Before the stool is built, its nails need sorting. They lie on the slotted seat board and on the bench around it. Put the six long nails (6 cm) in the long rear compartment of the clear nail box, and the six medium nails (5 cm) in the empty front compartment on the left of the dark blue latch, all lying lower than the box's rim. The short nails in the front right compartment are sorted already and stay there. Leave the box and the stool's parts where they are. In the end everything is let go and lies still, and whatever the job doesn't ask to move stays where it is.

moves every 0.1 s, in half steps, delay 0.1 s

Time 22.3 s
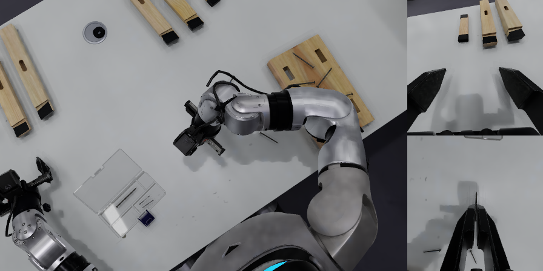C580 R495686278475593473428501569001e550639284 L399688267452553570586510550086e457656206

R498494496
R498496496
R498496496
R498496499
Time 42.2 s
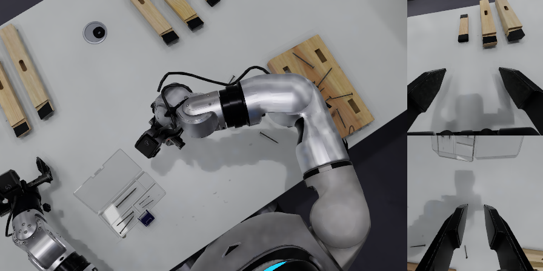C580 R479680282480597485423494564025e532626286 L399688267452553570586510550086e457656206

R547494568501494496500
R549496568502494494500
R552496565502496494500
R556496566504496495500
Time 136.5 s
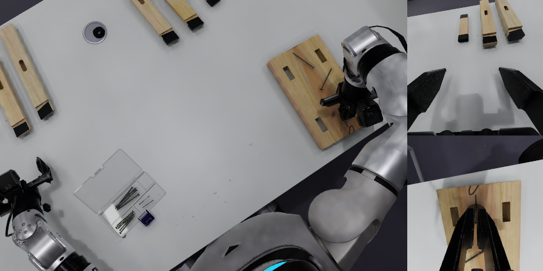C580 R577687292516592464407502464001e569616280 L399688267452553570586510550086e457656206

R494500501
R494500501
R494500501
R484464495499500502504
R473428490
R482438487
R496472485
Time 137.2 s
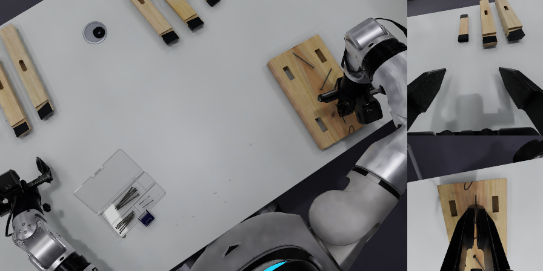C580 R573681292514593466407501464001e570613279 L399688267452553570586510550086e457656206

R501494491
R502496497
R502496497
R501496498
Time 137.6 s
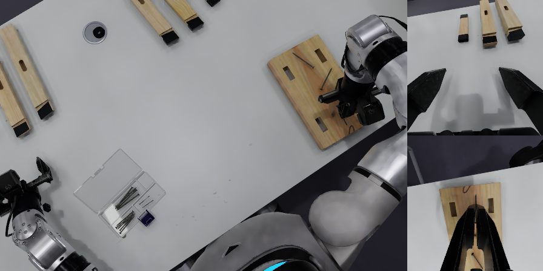C580 R573679291514592464407501464001e571612279 L399688267452553570586510550086e457656206

R501498498
hold
hold
hold
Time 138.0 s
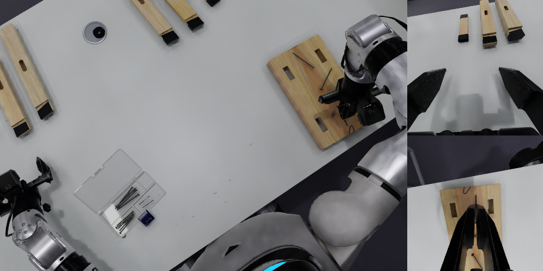C580 R573679290515592464407501464001e570612279 L399688267452553570586510550086e457656206

R473498507502506501500
R443496513502512501500
R421494514501518506500
R416492510500522507500
R422494505498524503500
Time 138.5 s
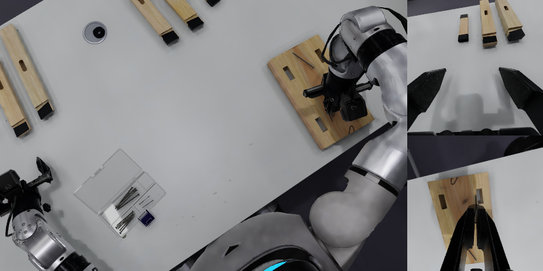C580 R564678293512593465405501470001e567612281 L399688267452553570586510550086e457656206

R420496504498524503500
R424498502499524502500
R427500499497524500500
R425500495497524500500
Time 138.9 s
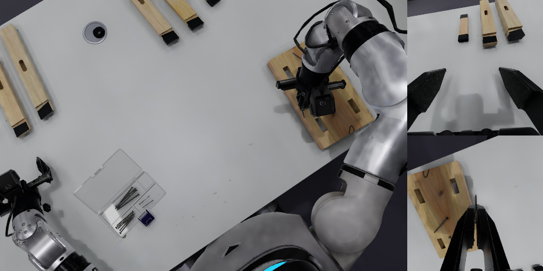C580 R549676295506593465402499481001e560610284 L399688267452553570586510550086e457656206

R424500496499524502500
R423500494499526502500
R421500492499524502500
R421498490498524503500e490502503
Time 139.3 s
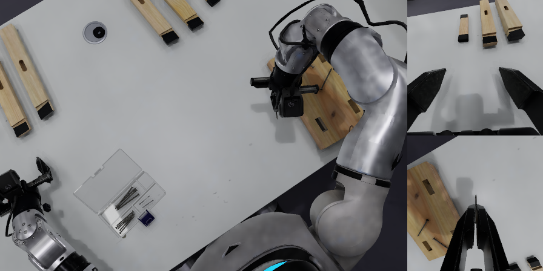C580 R535676294500593464400498494001e555607286 L399688267452553570586510550086e457656206

R421498490500524503500e493504503
R411494487501524506500
R407492485503522507500
R414494479501524506500
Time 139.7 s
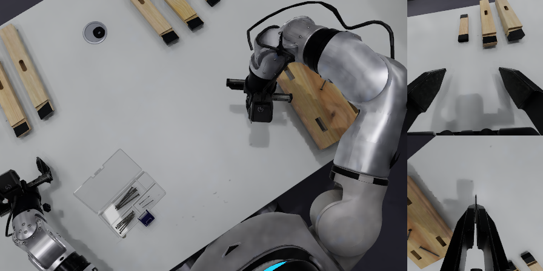C580 R522676292495593464400497507001e552607286 L399688267452553570586510550086e457656206

R416496476501524506500
R416496473501524506500
R417496472501524506500
R419496468501524506500
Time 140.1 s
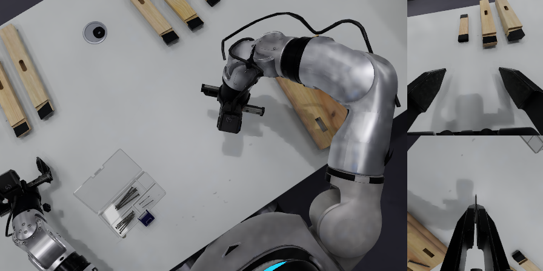C580 R509676287489593466402496520001e546605286 L399688267452553570586510550086e457656206

R421496465502524504500e468500499
R424496462502524504500e468500499
R422496458503524507500
R425496453501522506500
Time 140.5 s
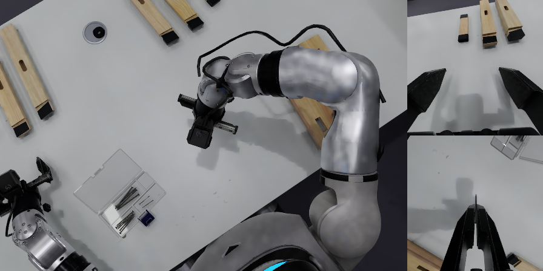C580 R496677281483594469406494534001e540605286 L399688267452553570586510550086e457656206

R428494453501522506500
R431496452501522506500
R433496449504524505500
R436496449504522505500
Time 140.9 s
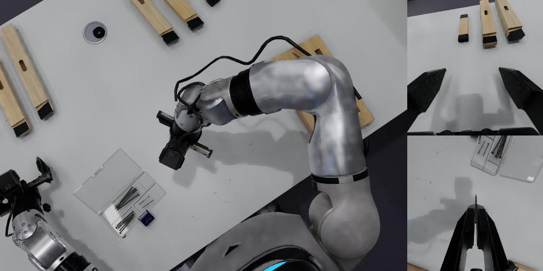C580 R484677272477593472411492545001e531605285 L399688267452553570586510550086e457656206

R438496445502522504500
R441496445501522506500
R440494444501522506500
R442494443503522507500
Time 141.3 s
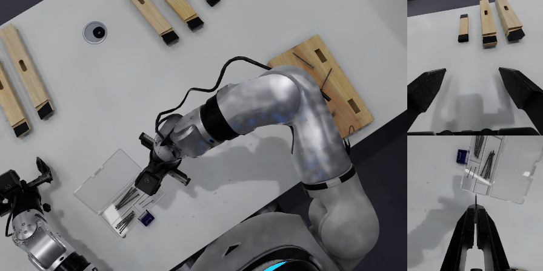C580 R475678262473593476417490555001e521606281 L399688267452553570586510550086e457656206

R444494442504522505500e451522472
R447494440504522505500e454526469
R449496441501522506500
R465494463501514506500
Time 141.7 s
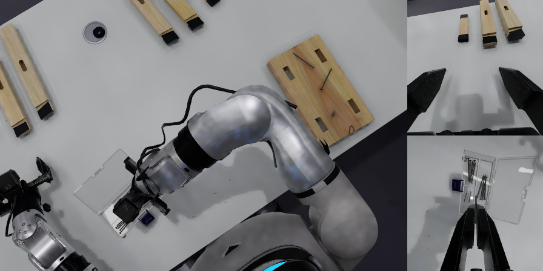C580 R466679251468593481424487564001e513610276 L399688267452553570586510550086e457656206

R469498468499512504500
R471502464500512503500
R472504457500512503500
R479500478500510503500
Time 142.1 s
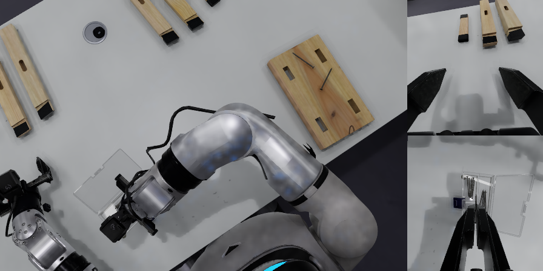C580 R461680243466593484429486569001e507613270 L399688267452553570586510550086e457656206

R485504484500506503500
R487508483500504503500
R488510479
R489508485499504502500
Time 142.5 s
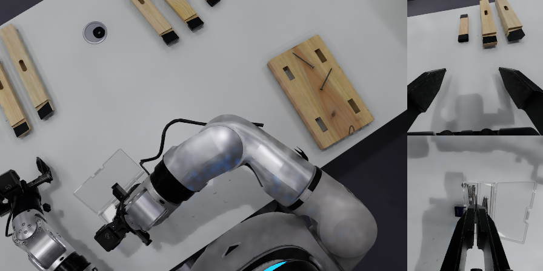C580 R459682240465592486432485572001e505615267 L399688267452553570586510550086e457656206

R488506486
R489506487499504502500
R491506486
R492506487500504503500
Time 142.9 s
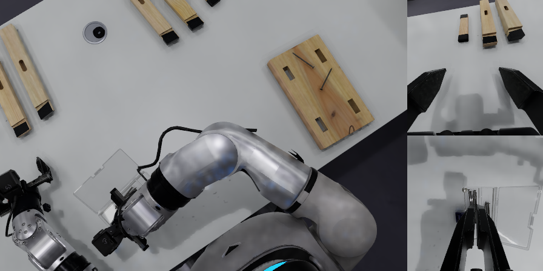C580 R457684238464592486433485573001e503617265 L399688267452553570586510550086e457656206

R494502491
R496500495
R498498496
R498498496
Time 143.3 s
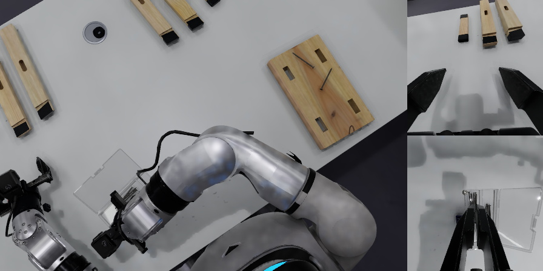C580 R457685237463592487435484574001e503618264 L399688267452553570586510550086e457656206

R498498496
R499498494
R498498496
R498498496
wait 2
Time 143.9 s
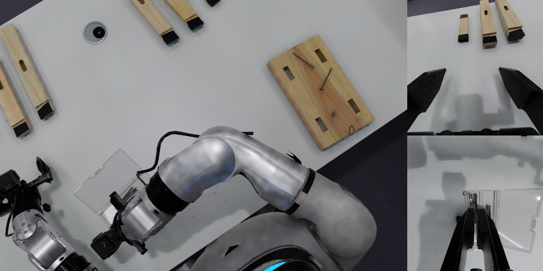C580 R457684237463592487435484574001e503618264 L399688267452553570586510550086e457656206

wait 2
R500508500
R500518500
R499528502
R498532506
R498522506
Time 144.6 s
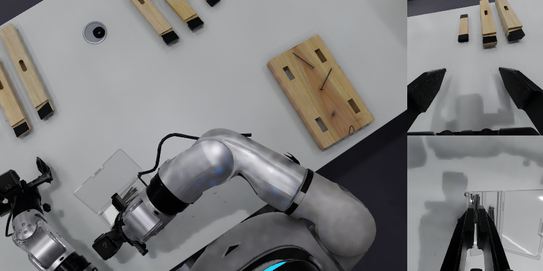C580 R457687236463592486435485574001e502620263 L399688267452553570586510550086e457656206

R498514506
R499506504503498500514
R500504503501498498508
R504476505
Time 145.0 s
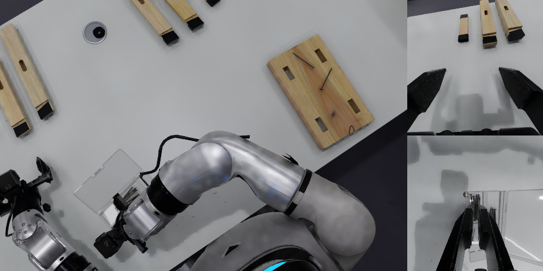C580 R457689236463592486435485574007e503621263 L399688267452553570586510550086e457656206

R507446507
R518448526
R528468543498498496500e528478543
R532484558499496494518
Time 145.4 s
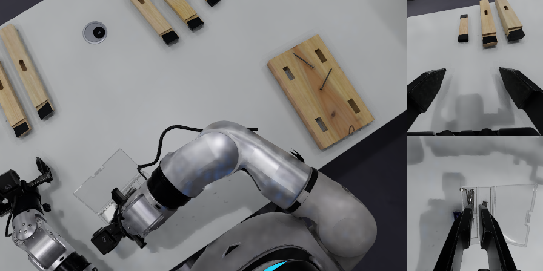C580 R458682241463592488435484574008e504616267 L399688267452553570586510550086e457656206

R531490562502494494518
R533492564502494494510
R536496566504494495500
R536496566504494495500
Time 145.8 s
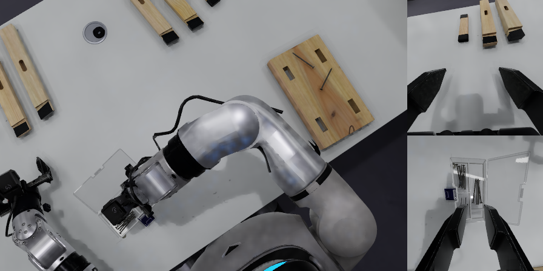C580 R464680253467593487434487574025e511613275 L399688267452553570586510550086e457656206

R537496564504492495500
R540496564504492495500
R540496564504494495500
R541496562505494494500
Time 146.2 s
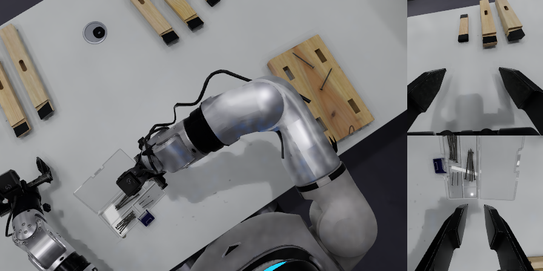C580 R471680265470594488433488573025e519610281 L399688267452553570586510550086e457656206

R543496563505494494500
R547496561503494492500e549498521
R550498561502494494500e550500519
R549496558504494495500
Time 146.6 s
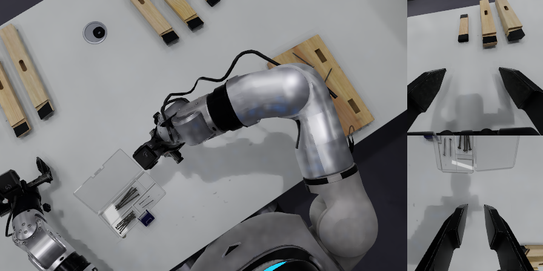C580 R479679277474596488432490572025e527609284 L399688267452553570586510550086e457656206

R548494557504492495500
R554498554503494492500
R554498554505494494500
R559498555505494494500
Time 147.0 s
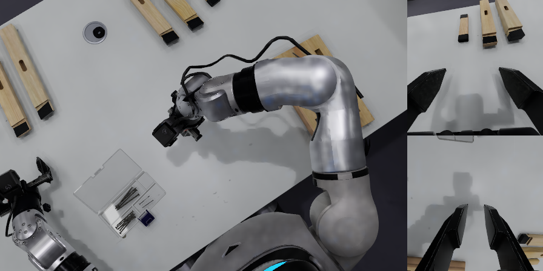C580 R488679287477597489430492571025e536608286 L399688267452553570586510550086e457656206

R560500553505494494500
R561500552503494492500
R565502547503496492500
R568502547503496492500
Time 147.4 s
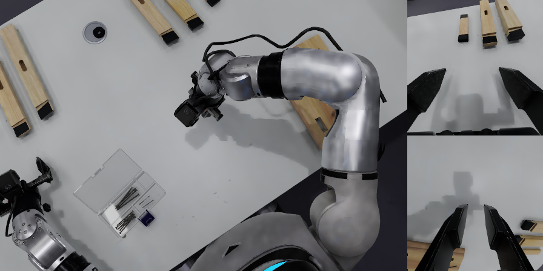C580 R498678296480598490428493569025e543607287 L399688267452553570586510550086e457656206

R570502543503496492500e546510499
R569504541503496492500e544512497
R568500539504494495500
R565496537504494495500
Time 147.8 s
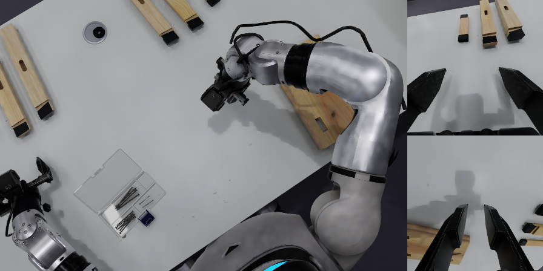C580 R511679304485598491427495569025e551608287 L399688267452553570586510550086e457656206

R569500535502494494500
R576504531501496491500
R578504529503496492500
R580504526503496492500
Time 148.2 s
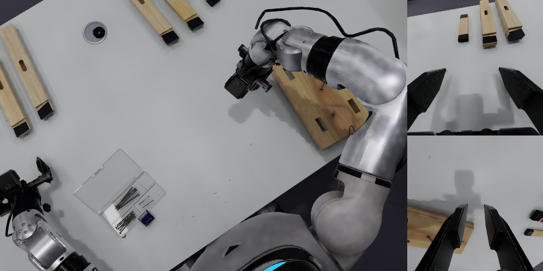C580 R523678310488599492426496567025e557609285 L399688267452553570586510550086e457656206

R580506523502496494500
R581506522500496493500
R580506519500496493500
R581504517501498491500
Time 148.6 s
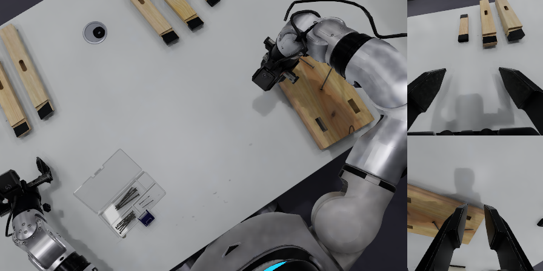C580 R536679314491599493424498565025e562610283 L399688267452553570586510550086e457656206

R584504514503498492500
R585506512502498494500
R586508511502498494500
R557504507
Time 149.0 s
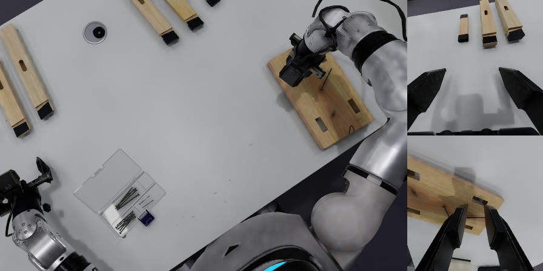C580 R550680316495600494423500564025e566611282 L399688267452553570586510550086e457656206

R554502504501500496500
R553504502501500496500
R559504503500500493500
R540502502
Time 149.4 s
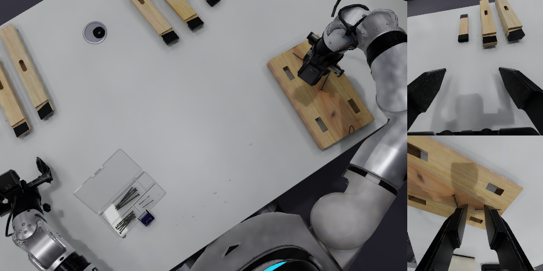C580 R559681317497600495422501563025e567613282 L399688267452553570586510550086e457656206

R536504501
R533506499
R534504500
R529502501
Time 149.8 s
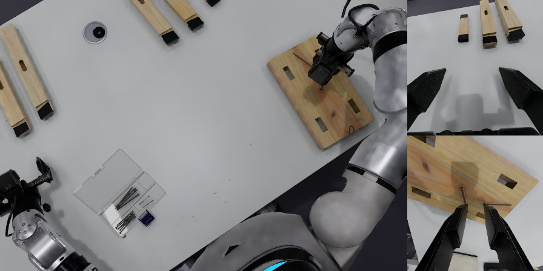C580 R564681317499600495422502562025e567614282 L399688267452553570586510550086e457656206

R526502502
R526502499502502497500
R524500500
R527502497
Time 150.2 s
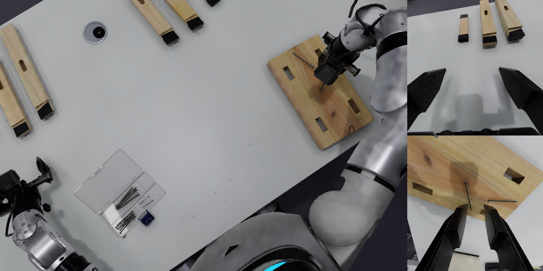C580 R567682318498600495422501562025e567616282 L399688267452553570586510550086e457656206

R524504498
R516502499
R511500498
R511500498
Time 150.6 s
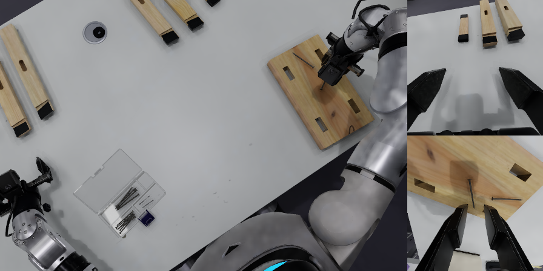C580 R569682318499600496421502562025e567617282 L399688267452553570586510550086e457656206

R512500497
R513500499
R510500497
R508500499
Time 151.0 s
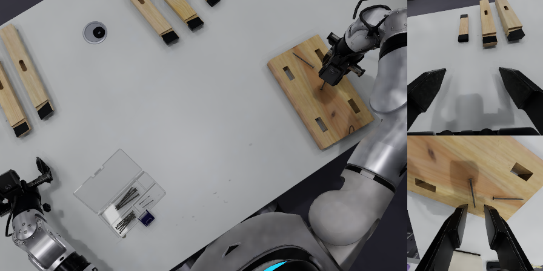C580 R569682318499600496422502562025e567617282 L399688267452553570586510550086e457656206

hold
hold
hold
R498508486498496499494
R496516472498492499494
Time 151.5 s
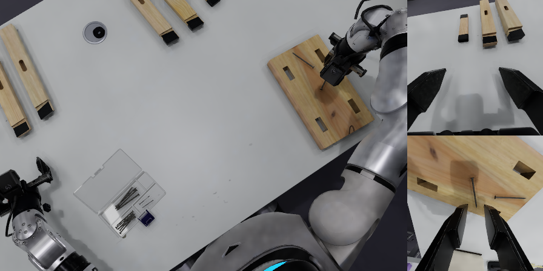C580 R570682317499600496422502563024e567616282 L399688267452553570586510550086e457656206

R496524475498492499492
R498528486498496499494
R498522496
R498516499
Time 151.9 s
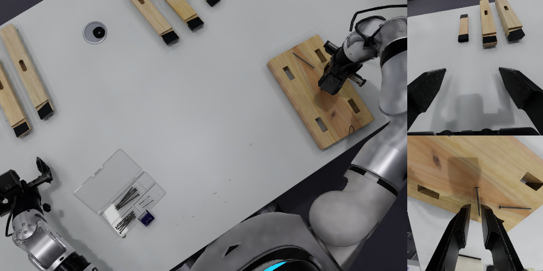C580 R569685314500600495420503560015e569615281 L399688267452553570586510550086e457656206

R500514503
R500516500
R502510501500500500495
R500506500500498500495
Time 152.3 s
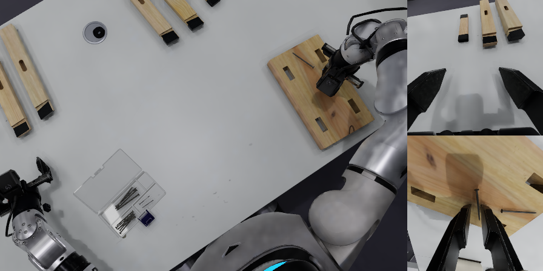C580 R569688314500600495420503560014e568616281 L399688267452553570586510550086e457656206

R498506499498498499493
R497506498498500499494
R497506498500500500495
R494506498
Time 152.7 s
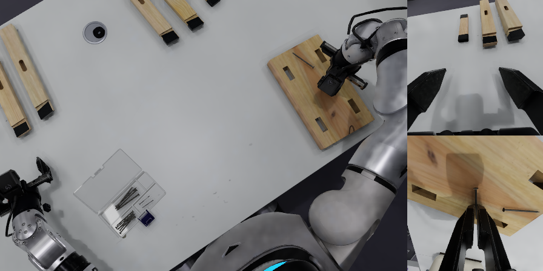C580 R570688314501600495420504560002e568616281 L399688267452553570586510550086e457656206

R494506498
R492506497
R492506497
R477468494499498502504
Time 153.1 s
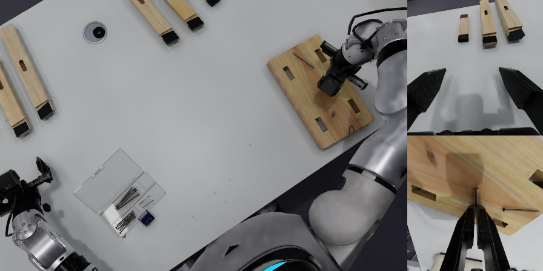C580 R570688314501600496421503561002e569615281 L399688267452553570586510550086e457656206

R464430489
R473442486
R488480486494496498500
R493502493
